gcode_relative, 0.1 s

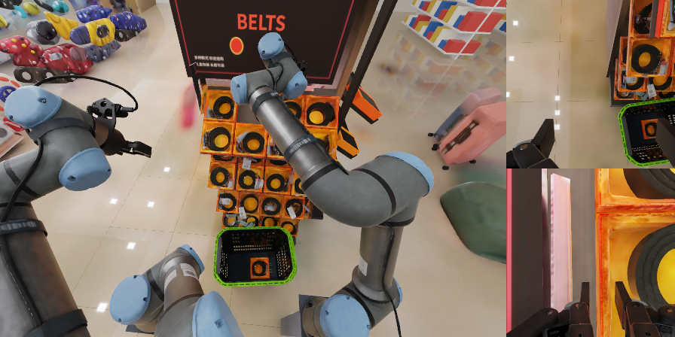R 772 -139 1318, 53 -31 -79, -83 1 -56, 24. L 369 364 1306, 48 1 -88, -1 -100 -2, 88. Camera -48 -45 1777, 64 4 -77, 8 -100 1

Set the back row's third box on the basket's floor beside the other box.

T1 G91 G1 X0.5 Y-0.1 Z-0.4 A0.0 B0.0 C0.0 S23.5
